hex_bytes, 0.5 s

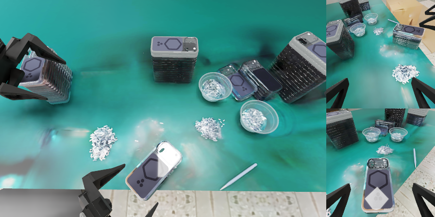R -60 361 -2, 64 43 64, 71 0 -71, 99. L -274 309 236, 86 48 -15, -23 11 -97, 99. Camera 512, -1 90 44, 100 1 0

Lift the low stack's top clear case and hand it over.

75C7AD8DA80E7FB7F302D8367C48445C77B496A01D
